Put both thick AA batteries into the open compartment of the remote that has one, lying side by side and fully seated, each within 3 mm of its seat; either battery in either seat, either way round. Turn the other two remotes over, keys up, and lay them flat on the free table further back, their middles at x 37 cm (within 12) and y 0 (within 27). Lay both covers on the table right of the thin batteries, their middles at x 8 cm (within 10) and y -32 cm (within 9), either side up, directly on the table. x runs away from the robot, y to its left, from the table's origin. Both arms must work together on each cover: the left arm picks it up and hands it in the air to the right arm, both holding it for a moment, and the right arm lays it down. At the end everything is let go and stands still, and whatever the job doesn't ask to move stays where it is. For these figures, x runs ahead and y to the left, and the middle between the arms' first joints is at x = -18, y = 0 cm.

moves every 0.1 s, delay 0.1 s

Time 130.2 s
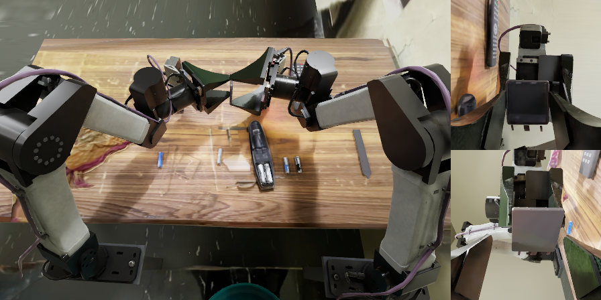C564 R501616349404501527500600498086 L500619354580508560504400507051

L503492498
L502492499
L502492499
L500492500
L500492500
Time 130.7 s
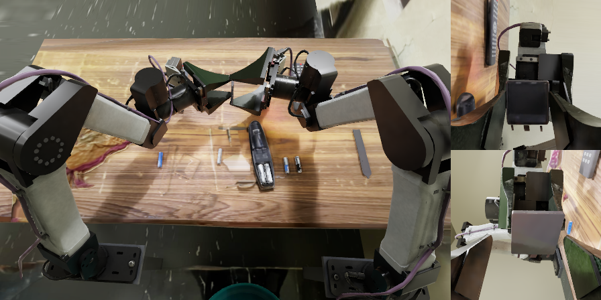C564 R501616349404501527500600498086 L500619354580508559504400508051

L500492500
L500492500
L500492500
L500492500
L500492500
L500493500
L500492500
R500500501 L500492500
R500503501 L500492500
R500505501 L500492500
R501505500 L498492502
R501503500 L495492504502499500490
L495493504
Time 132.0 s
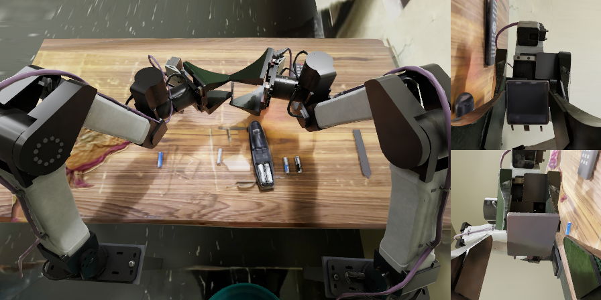C564 R501617350404501527500600498086 L500618354580507559503400507051

R503500502 L494495505
R504500503500501500500 L495496505501498500490
R504500503500501500460 L495496505
R503501501500501500460 L495496505
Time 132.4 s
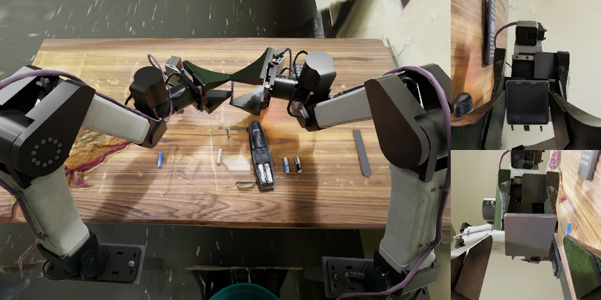C564 R501617350404501527500600498072 L500618354580507559503400507051

R502501501500501500460 L495496504
R502500501500501500460 L495497504
R503500501500501500460 L495497504
R503500500500500500460 L495497504
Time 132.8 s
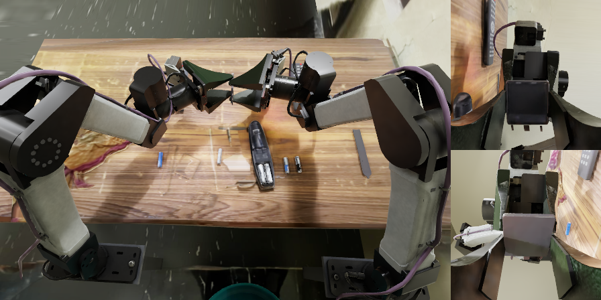C564 R501617350404501527500600498053 L500618354580507559503400508051

R503500500 L495497504
R502500500 L495497504
L496497504
L496497504
R502501500 L496498503
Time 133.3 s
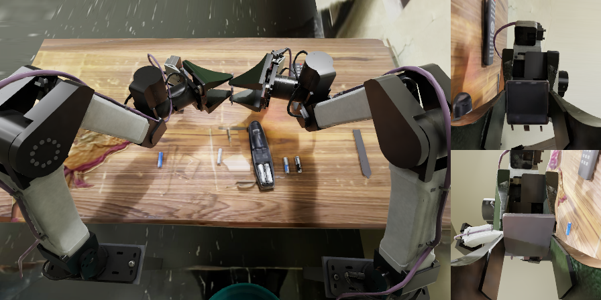C564 R500617350404500527500600498053 L500617354580507559503400507051

R502501500 L496498503
R502501500 L496498503
R502501500 L496498503
R502501500 L496498503
R502501500 L497498503
R502501500 L497498503
R502501500 L497498503
R502501500 L497498503
R502501500 L497498503
R502501500 L497498503
R502501500 L497498503501499500524
R502501500 L497499503501499499524
R502501500 L498499503501499499521
L506500497
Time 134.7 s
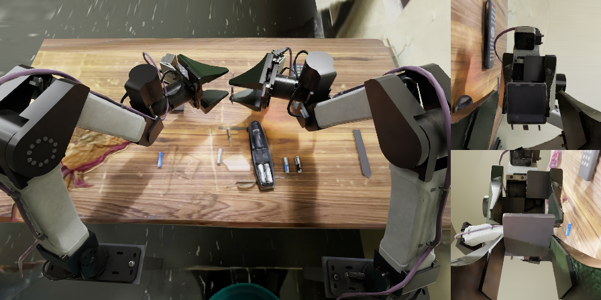C564 R501617350404500528500600498053 L496617357578507562503400507074

R499501498 L512500492501503500500
R499501498 L513500492501503500500
R499501498 L513500491501504500500
R499501498 L513500491501504500500
R499501498 L513500491501504500500
R510501498 L503500491500504500500
R521502497 L492501491500504500500
R536505492499500492490 L478499489500504507500
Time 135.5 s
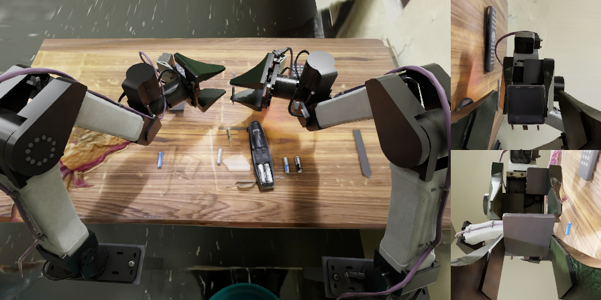C564 R503618350404501527500600497053 L495616357578506563503400506074

R545504487501500485490 L467500485498505513500
R548501479502499476490 L467498479497508523500
R546496473504497470490 L472502473495510530500
R545504466502496466490 L476511468491512536500
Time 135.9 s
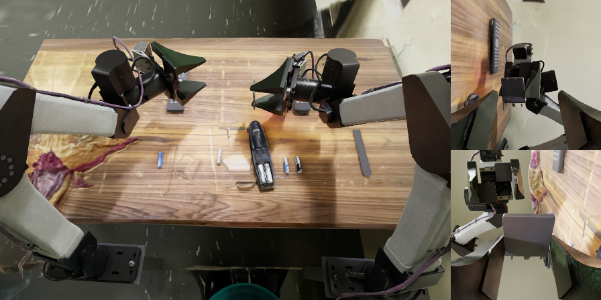C564 R518619348406518531518598498053 L481608356574515565518402502074

R546516462497497463490 L476516469488512538500
R550523462495498460490 L473519469487511539500
R554522461495499458490 L469521467486510540500
R555517460497499457490 L466522466485509540500
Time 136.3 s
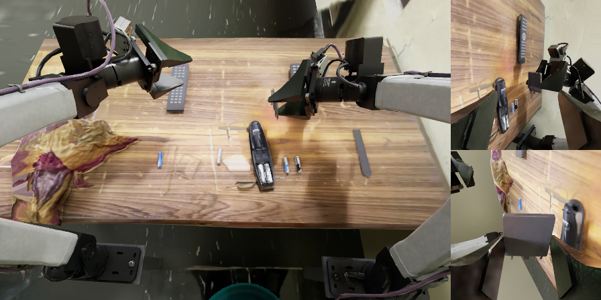C564 R531624340417548529549587497053 L472604352568541561550414502074

R555515459497498458490 L464518466486508541500
R555513460497498458490 L463515465487508540500
R557511462498499458490 L463512464487509540500
R557510463498499458490 L462509464488509540500
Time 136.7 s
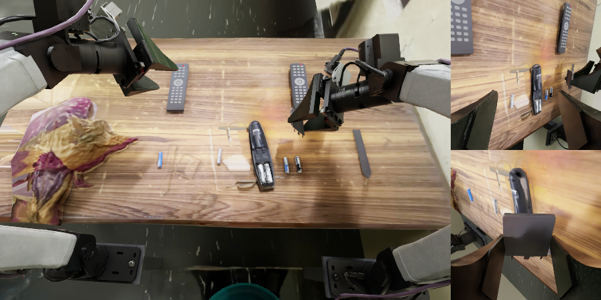C564 R544630330440576526578562497053 L461603346550567555578438504074

R557510463498499458490 L462507465488508540500
R558514460497499458490 L462507466489507540500
R559517457495500458490 L464506467489508539500
R554519461495500462490 L468506471489507534500
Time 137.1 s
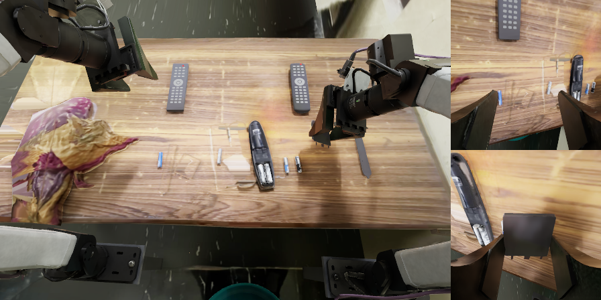C564 R559634322472592527595530497053 L449600340525582551595469503074

R547518467497499466490 L470504475490506531500
R533522477498499476490 L477506479491505524500
R523526486499499483490 L483507482491505520500
R514522496502500490490 L491507486492504514500
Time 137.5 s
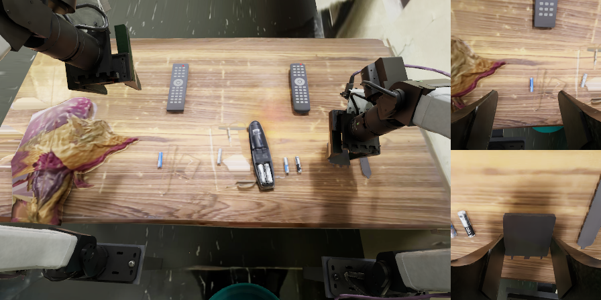C564 R569643313494598521600507497053 L441600336506588548600492501074

R509519502503499493490 L497505490494504509500
R506518502502499494490 L501505493494504506500
R505517501501499495490 L503506494495504504500
R505512500500499495490 L504505494495503503500
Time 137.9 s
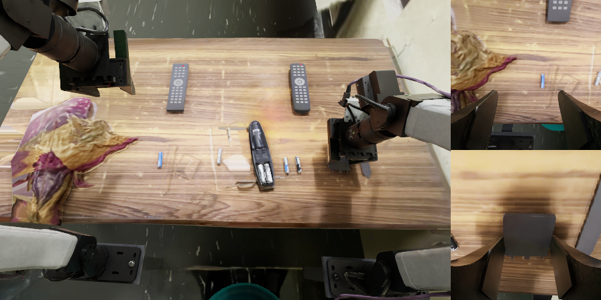C564 R570648313496597523600505497053 L439600335502588547600498501074

R504509499500499496490 L505506495495503503500
R504509499500500496490 L505506495495503503500
R504509499500500496490 L505506495495503503500
R504509499500500496490 L505506494495503503500
R504509499500500496490 L506506494495503502500
R504509499500500496490 L506506494495503502500
R504509499500500496490 L506506494495503502500
R504509499500500496490 L506506494495503502500
R504509499500500496490 L506506494495503502500
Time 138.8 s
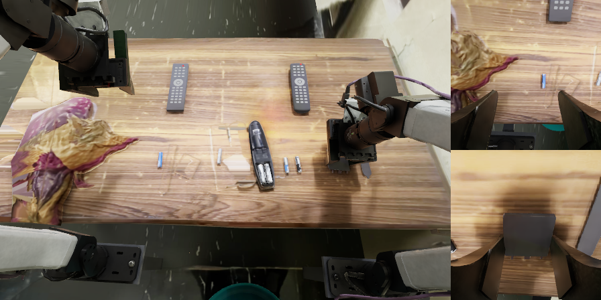C564 R570648313496597523600505497053 L439600335501589546600498501074

R504509499500500496490 L505505495495503502500
R504509499500500496490 L502505498496502502500
R504509499500500496490 L501504500497501502500
R504509499500500496490 L500505500
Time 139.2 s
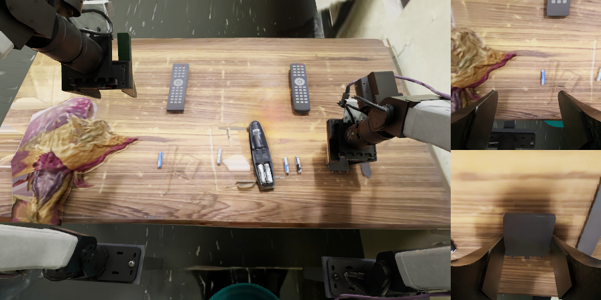C564 R570648313496597523600505497053 L440600333501590545600499499074

R504509499500500496490 L500504500
R504509499500500496490 L500504501
R504509499500500496490 L501504501
R504509499500500496490 L501504501
R504509499500500496490 L501504501
R504509499500500496490 L501504501
R504509499500500496490 L500504501
R504509499500500496490 L500504501
R504509499500500496490 L500504501
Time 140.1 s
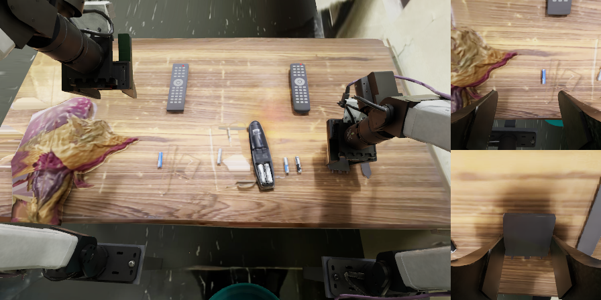C564 R570648313496597523600504497053 L440600333501590544600500498074

R504509499500500496490 L500503501
R504509499500500496490 L500503501
R502503500500500498518 L500503501
R500498500500500501518 L500503501
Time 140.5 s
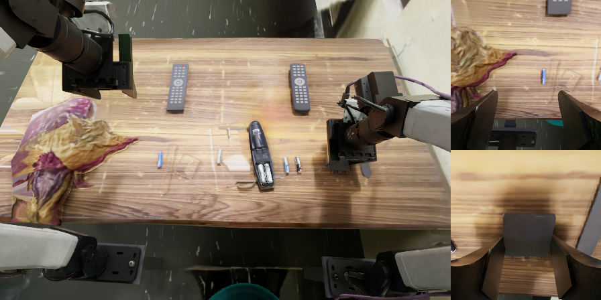C564 R570648313496597523600504497053 L440600333501590544600500498074

R500498500500500501516 L500503501
R501499498 L500502501
R501489497 L500501500
R501478497
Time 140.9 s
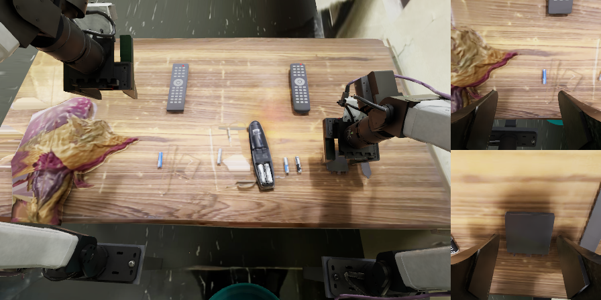C564 R569648314496597524600505497069 L440601333500590543600500498074

R500458497
R500439498
R491427499503500499500
R483424496504500498500
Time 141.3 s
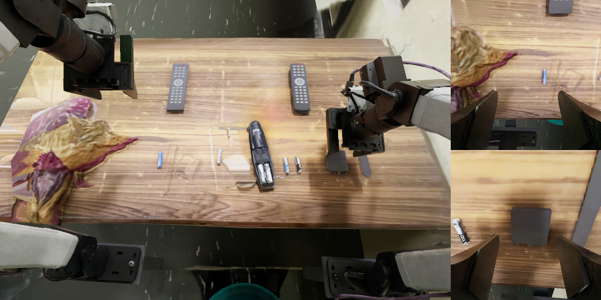C564 R569638317496596527600505497069 L440601333500590543600500498074

R473432494505500497500
R468440495506501496500
R474450495506504495500
R481456497507506494500
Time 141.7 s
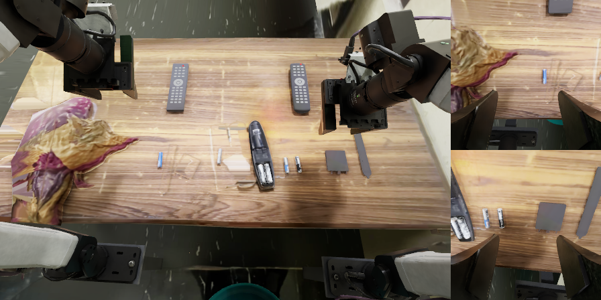C564 R556617321493593536600506504069 L440601333500591543600501498074

R490464496506507495500
R495470496505507495500
R503480495503506495500
R506485494502505496500
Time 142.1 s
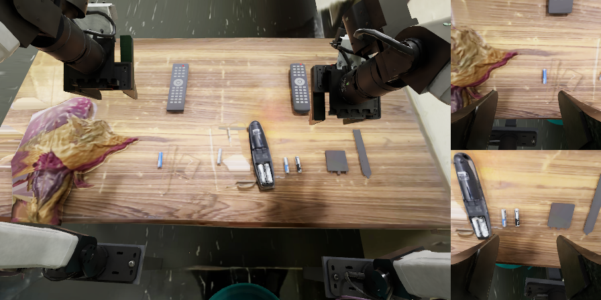C564 R551610322495591541600504502069 L440601333500591543600501498074

R508489494501504496500
R507489494501504496500
R507489495501503496500
R506489495501503497500
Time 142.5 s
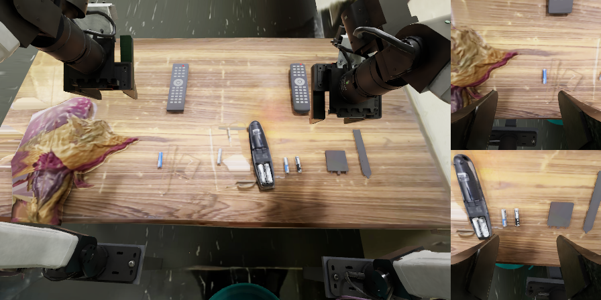C564 R552610322497591540600504500069 L440601333500591543600501498074

R506489495501503497500
R506489495501503497500
R505489496501503497500
R505488496502503497500
R505489496502503497500
R506489496502502497500
R505489496502502497500
R505489496502502497500
R505489496501502497500
R505489496502502497500
R505489496502502497500
R505489496502502497500
R505489496502502497500
R506489496501502497500
R505490496501502497500
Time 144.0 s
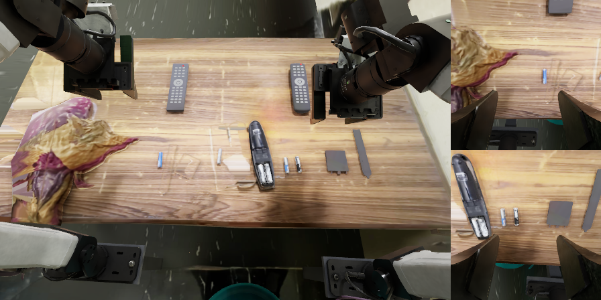C564 R552609322498592540600502500069 L440601333500591543600501498074

R504491497502502498500
R503494496
R503494496
R503494497
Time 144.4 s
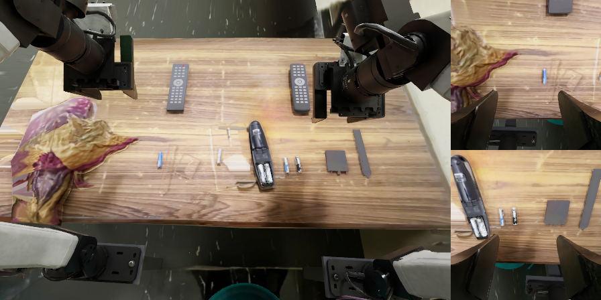C564 R553608322499591541600501499069 L440601333500591543600501498074

R502494497
R502494497
R502494496
R502494496
R502494496
R503494497
R503494497
R502495497
R502495497
R502495498
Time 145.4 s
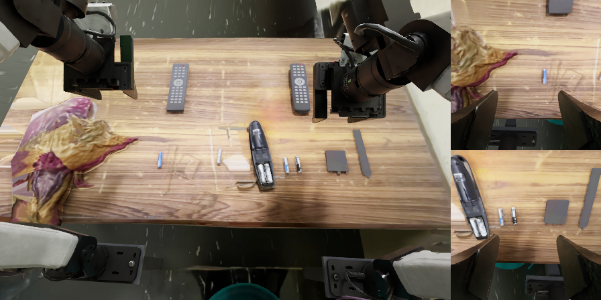C564 R553608322500591541600501498069 L440601333500590543600501498074

R502495497
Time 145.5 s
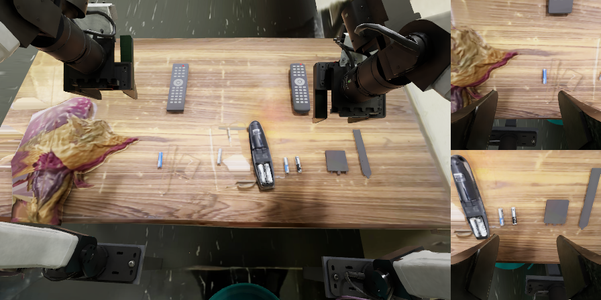C564 R553608322500591541600501498069 L440601333500590543600501498074

done
